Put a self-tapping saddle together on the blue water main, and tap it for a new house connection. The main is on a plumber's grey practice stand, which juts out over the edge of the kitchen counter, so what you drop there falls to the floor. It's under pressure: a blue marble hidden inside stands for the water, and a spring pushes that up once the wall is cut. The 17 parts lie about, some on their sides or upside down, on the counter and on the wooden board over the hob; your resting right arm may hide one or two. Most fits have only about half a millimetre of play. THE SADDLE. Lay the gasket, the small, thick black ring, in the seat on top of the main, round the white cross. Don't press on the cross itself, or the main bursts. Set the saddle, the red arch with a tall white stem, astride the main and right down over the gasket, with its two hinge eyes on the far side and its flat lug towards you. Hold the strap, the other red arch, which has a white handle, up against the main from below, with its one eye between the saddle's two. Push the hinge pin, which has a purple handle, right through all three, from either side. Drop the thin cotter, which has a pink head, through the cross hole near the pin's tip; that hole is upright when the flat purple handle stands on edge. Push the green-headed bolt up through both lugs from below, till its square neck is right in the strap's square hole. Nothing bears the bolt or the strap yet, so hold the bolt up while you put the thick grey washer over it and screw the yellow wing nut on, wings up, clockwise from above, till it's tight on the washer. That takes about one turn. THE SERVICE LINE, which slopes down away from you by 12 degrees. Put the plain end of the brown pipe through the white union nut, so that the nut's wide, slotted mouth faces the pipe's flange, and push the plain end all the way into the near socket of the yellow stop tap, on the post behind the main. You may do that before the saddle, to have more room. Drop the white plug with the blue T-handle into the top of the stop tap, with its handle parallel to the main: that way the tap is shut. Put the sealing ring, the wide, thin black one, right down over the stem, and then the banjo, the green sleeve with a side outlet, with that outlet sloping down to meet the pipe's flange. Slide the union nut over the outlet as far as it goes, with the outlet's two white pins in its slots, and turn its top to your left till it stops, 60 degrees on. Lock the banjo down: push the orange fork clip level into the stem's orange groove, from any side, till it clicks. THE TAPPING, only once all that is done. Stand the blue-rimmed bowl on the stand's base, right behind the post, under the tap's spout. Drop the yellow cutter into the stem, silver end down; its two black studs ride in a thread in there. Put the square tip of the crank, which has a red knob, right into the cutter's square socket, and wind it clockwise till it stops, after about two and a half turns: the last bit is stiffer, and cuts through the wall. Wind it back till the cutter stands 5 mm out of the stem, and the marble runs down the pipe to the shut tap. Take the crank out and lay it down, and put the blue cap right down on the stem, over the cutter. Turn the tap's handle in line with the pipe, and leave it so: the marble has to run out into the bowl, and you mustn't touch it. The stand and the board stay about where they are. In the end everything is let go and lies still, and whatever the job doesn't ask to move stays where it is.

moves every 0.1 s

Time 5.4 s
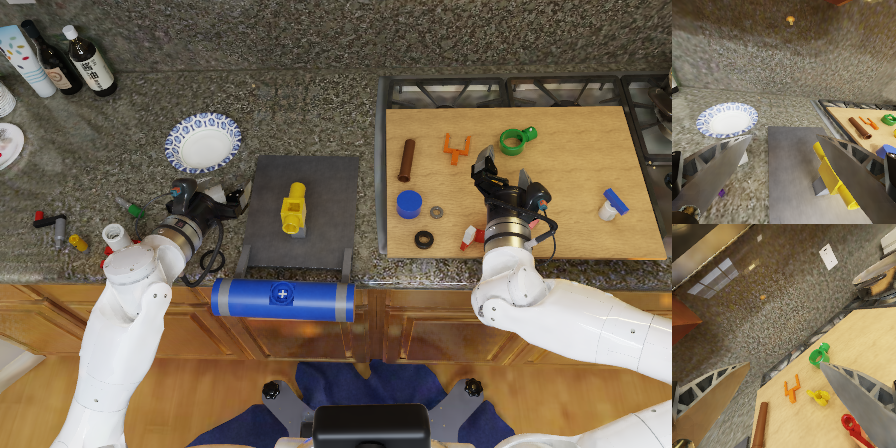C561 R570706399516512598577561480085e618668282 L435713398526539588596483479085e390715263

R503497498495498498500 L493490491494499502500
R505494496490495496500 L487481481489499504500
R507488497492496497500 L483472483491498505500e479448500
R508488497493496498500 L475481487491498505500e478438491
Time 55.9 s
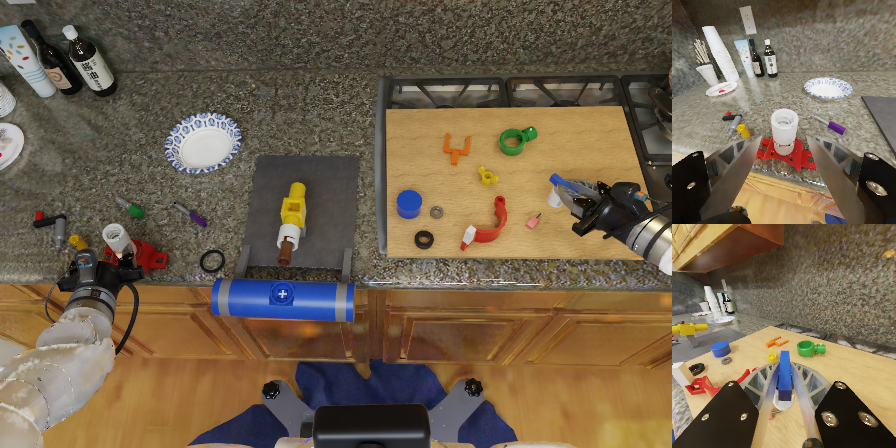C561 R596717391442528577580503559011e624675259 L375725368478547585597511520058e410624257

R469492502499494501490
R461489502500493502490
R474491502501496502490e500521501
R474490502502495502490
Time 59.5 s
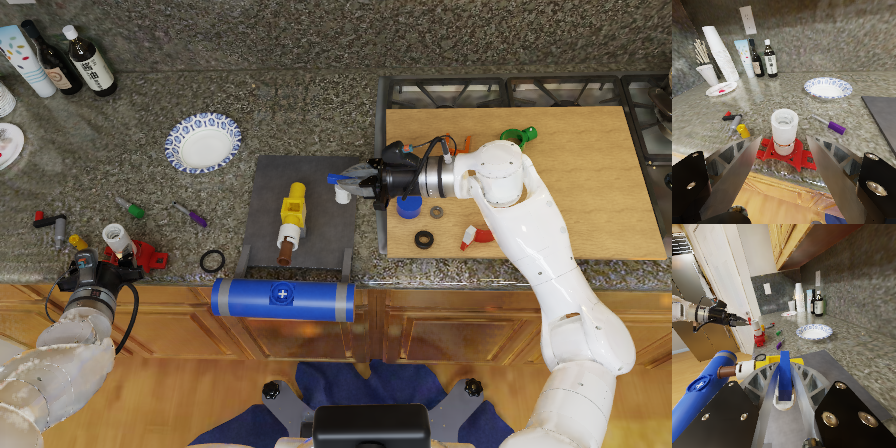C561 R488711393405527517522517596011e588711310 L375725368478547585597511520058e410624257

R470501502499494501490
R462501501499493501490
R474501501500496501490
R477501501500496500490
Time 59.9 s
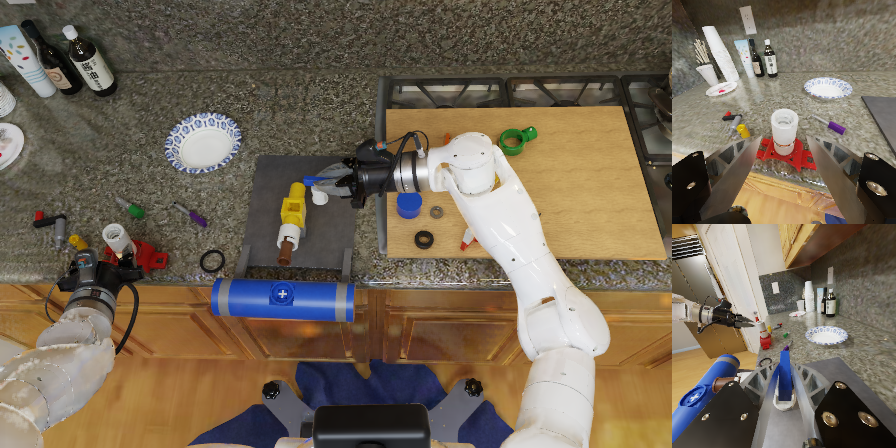C561 R477712393404526509514518597011e579709316 L375725368478547585597511520058e410624257

R477501502499496500490
R475500501499495501490
R480501501500496501490
R484501502
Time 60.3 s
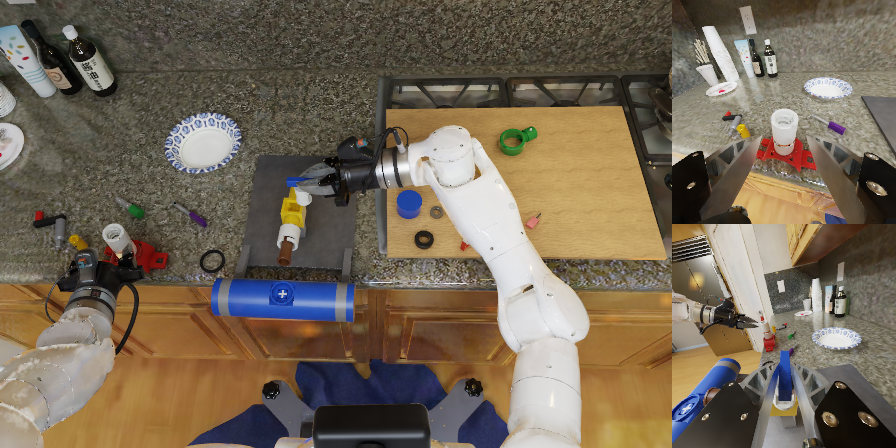C561 R468712393403526503509519598011e572707319 L375725368478547585597511520058e410624257

R489500501500498500490
R492502501
R494504501
R495505500500499501490
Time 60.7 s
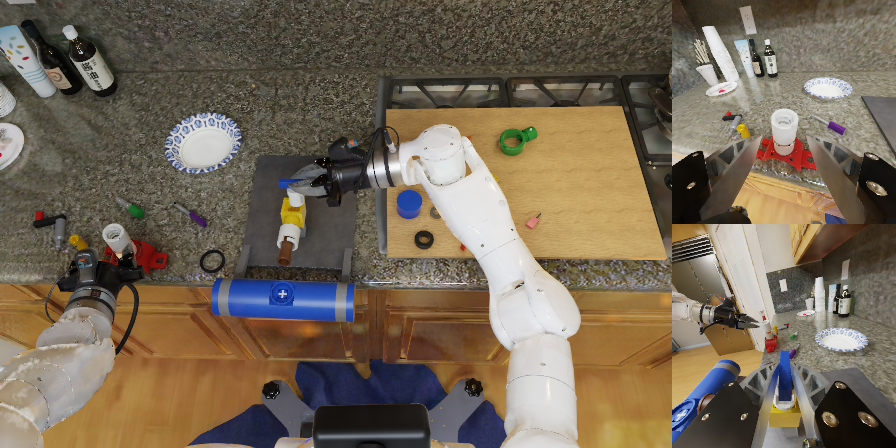C561 R464713393403525501506519598011e569706321 L375725368478547585597511520058e410624257

R495505500
R495505500
R495504500500499500490
R497504501
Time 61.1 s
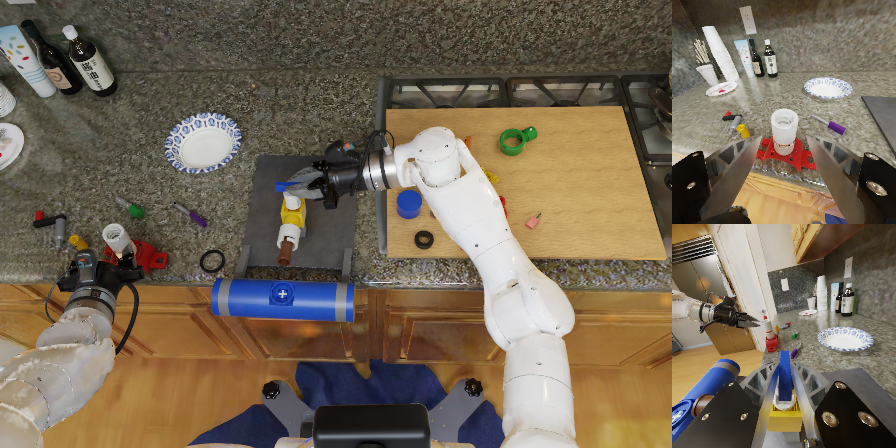C561 R462715393403525500505520598011e567706321 L375725368478547585597511520058e410624257

hold
hold
hold
hold
R501501500
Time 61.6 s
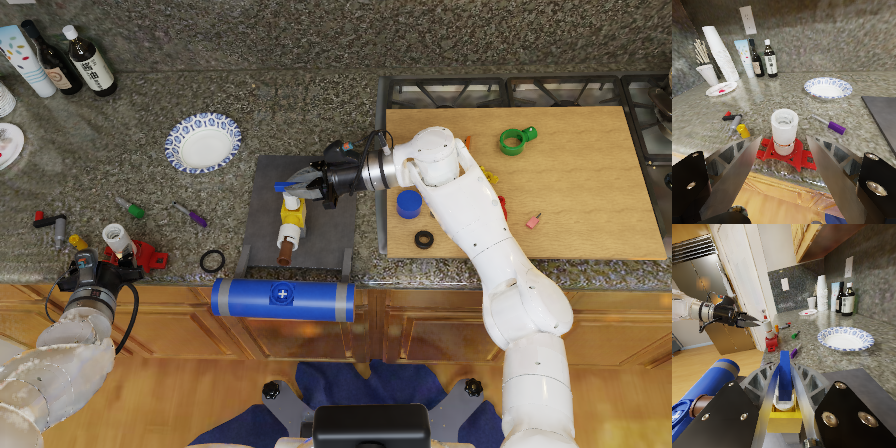C561 R462715393403525500505520598011e566706321 L375725368478547585597511520058e410624257

R500503499
R500505499
R501506499
R501506499
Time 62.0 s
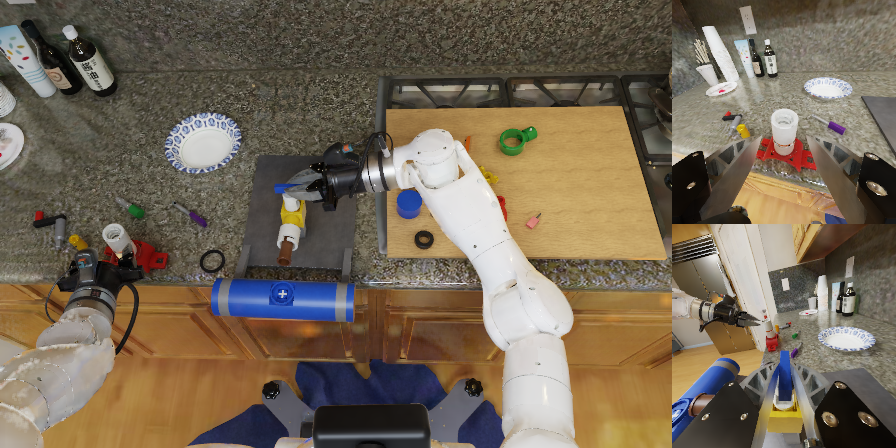C561 R462716392403525500505519598011e567707321 L375725368478547585597511520058e410624257

R501508499
R501508499
R501508499
R500502500
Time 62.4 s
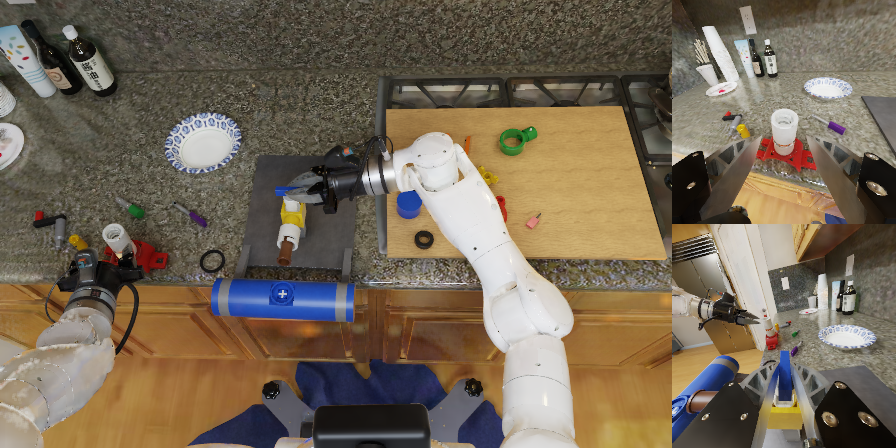C561 R462718392403525500505519598011e567708320 L375725368478547585597511520058e410624257

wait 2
R500502500
R500504500
R501505499
R501506499
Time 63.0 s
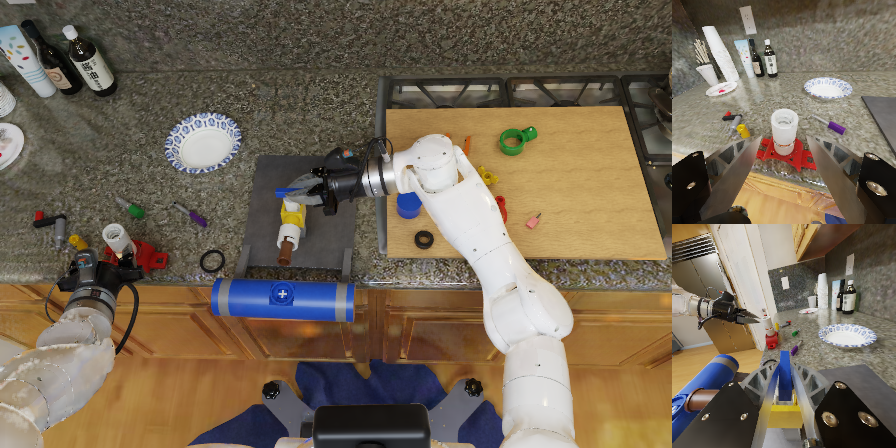C561 R462719392403525500505519598011e567708320 L375725368478547585597511520058e410624257

R501504500
R500502500
hold
hold
R500501500500500500514
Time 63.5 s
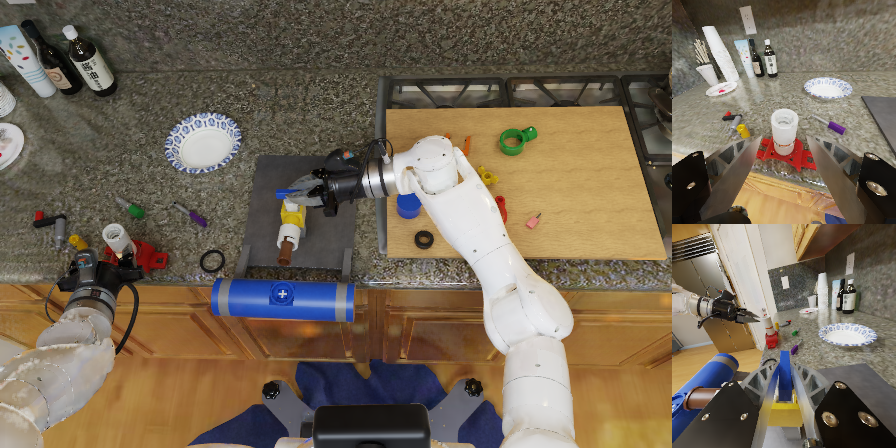C561 R462720391403525500505519598012e567709320 L375725368478547585597511520058e410624257

R500501500500500500510
R500500500500500500507
R501500500
R501501501
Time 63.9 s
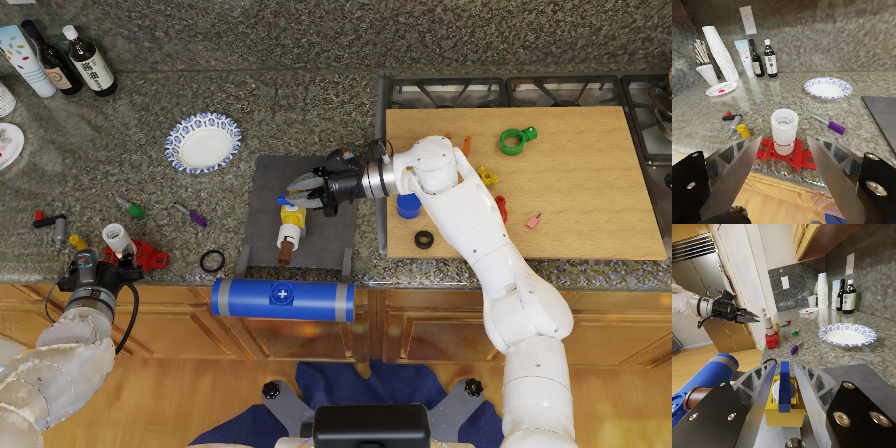C561 R462720391403525500505519598021e567709320 L375725368478547585597511520058e410624257

R500501500
R500500500
hold
R504496500
R507491500
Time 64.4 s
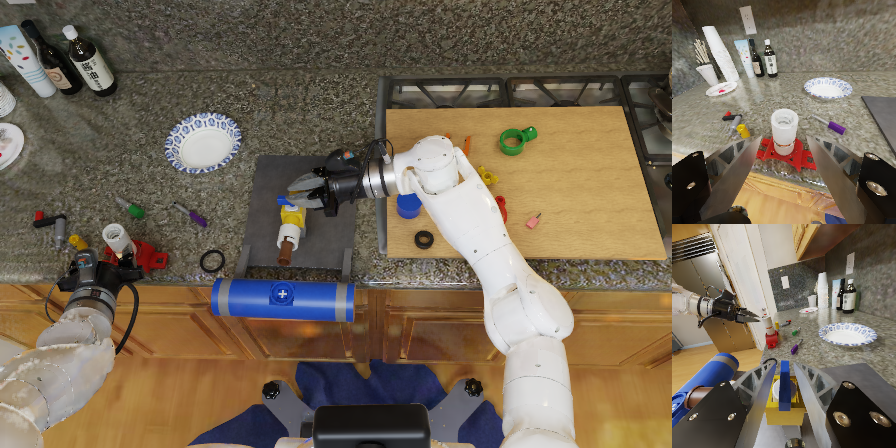C561 R463720391403525500505520598021e568708320 L375725368478547585597511520058e410624257

R515481500
R520472501
R515480502
R506492501
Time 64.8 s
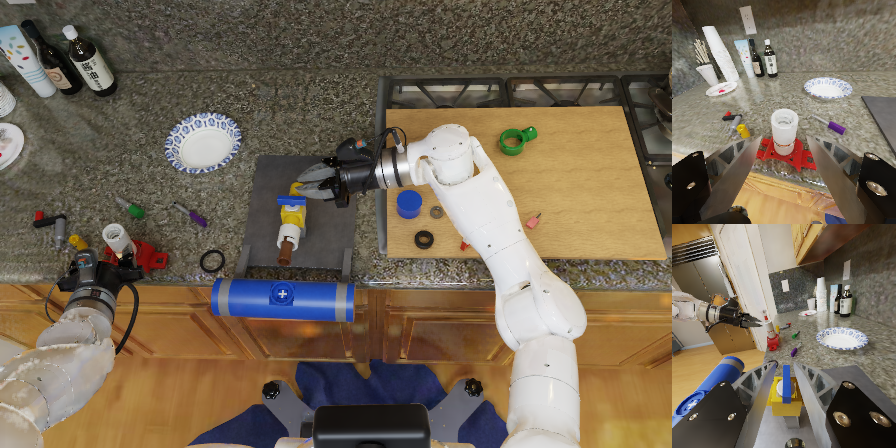C561 R468712392403525500505519598021e571706320 L375725368478547585597511520058e410624257

hold
hold
hold
hold
R506479500500500500534
